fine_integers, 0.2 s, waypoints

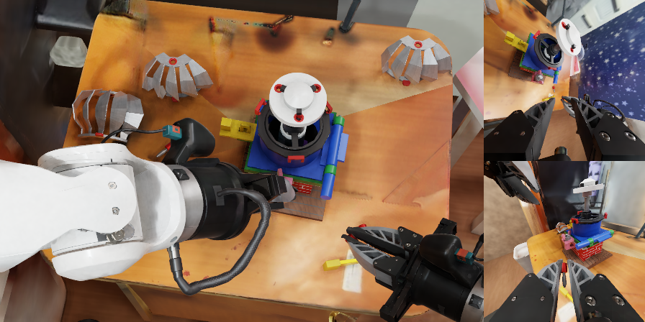R 325 -128 113, 55 76 -36, 77 -62 -13, 11. L 347 -27 216, 29 -68 -68, -5 -72 70, 28. Camera 95 19 924, 39 -1 -92, -2 -100 0
32494,-12764,11285,-20208,-8578,-12905,1062,34696,-2718,21607,23420,788,3668,2825

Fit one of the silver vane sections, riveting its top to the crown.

33159,-11996,12257,-19287,-9079,-12967,0,34696,-2718,21607,23420,788,3668,2816
